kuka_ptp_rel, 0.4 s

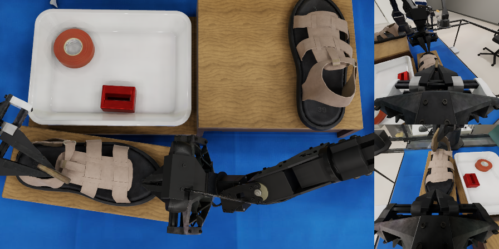R joints 18 20 22 -102 17 117, -116 62 94, 5 81 -58, 100 -6 0, 0. L joints -17 -44 78 30 -16 -26, -102 212 164, -38 -85 -37, -91 40 0, 3. Camera -162 12 777, 21 -2 -98, 1 -100 2

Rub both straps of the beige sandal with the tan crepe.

R: PTP_REL {A1 0.05, A2 0.10, A3 -0.02, A4 -0.19, A5 0.05, A6 0.24}
L: PTP_REL {A1 3.47, A2 9.21, A3 -1.97, A4 -2.02, A5 -7.69, A6 4.44}
L: GRIP(0.0)
